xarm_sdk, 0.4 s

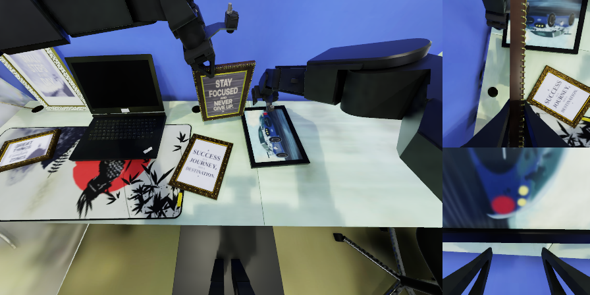R 758 -175 24, 26 1 -97, -8 100 -1, 69. L 605 57 272, 17 -32 -93, -98 -18 -11, 15. Base. Camera 219 25 495, 50 1 -86, 0 -100 -1
right.set_servo_cartesian([757.6, -175.2, 23.5, -179.6, 14.9, -175.4])
right.set_gripper_position(583)
left.set_servo_cartesian([604.9, 57.5, 271.7, -173.0, -20.1, -82.0])
left.set_gripper_position(125)
base.move(0.0, 0.0, 0.0)

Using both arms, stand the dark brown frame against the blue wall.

right.set_servo_cartesian([737.1, -175.4, 17.9, -179.5, 14.7, -175.1])
right.set_gripper_position(596)
left.set_servo_cartesian([604.8, 57.4, 271.7, -173.0, -20.1, -82.1])
left.set_gripper_position(0)
